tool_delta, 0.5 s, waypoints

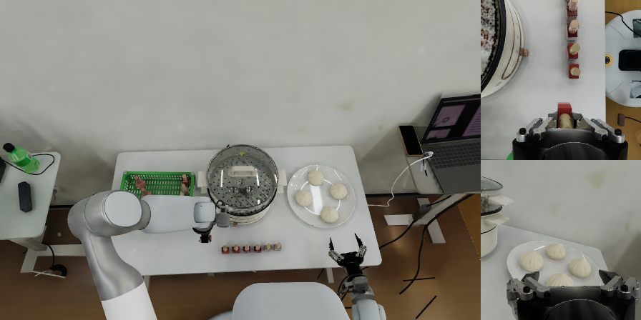R 409 1174 326, -1 32 95, 96 -25 10, 90. L -114 1214 330, 0 100 1, -1 1 -100, 21. Camera 1348, 1 87 49, 100 -1 0

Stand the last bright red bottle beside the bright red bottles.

L518524560499500495496
